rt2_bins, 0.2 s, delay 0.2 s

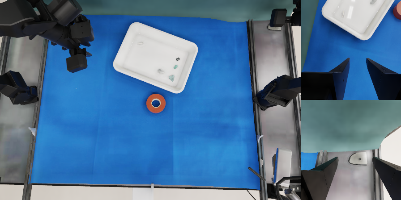R 329 -544 75, 54 5 -84, 5 -100 -2, 71. L 139 211 143, 8 -37 -93, -98 -20 -1, 34. Camera -162 10 791, 20 -3 -98, 1 -100 3

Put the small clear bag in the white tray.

0 128 129 123 128 128 128 43 128 128 128 128 128 128 156
